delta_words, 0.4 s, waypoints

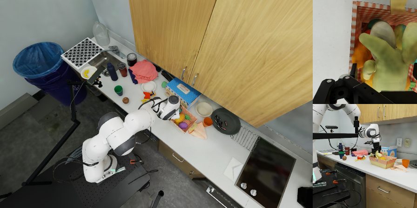R 161 1161 499, 11 99 13, 62 -17 77, 87. Camera 1277, 1 89 46, 100 -1 0

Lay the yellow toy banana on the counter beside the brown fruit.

R left 2 up 3 near 1 tipaway 0 close 39
